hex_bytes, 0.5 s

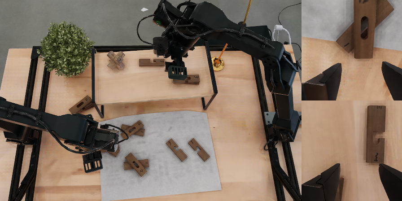R 62 725 399, -31 95 -1, -4 0 100, 45. L -190 865 148, -1 100 0, 26 0 -97, 46. Camera 926, 1 94 35, 100 -1 0

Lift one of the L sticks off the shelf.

7FD87782E80480382B6D884F82682D8087E880E6E4
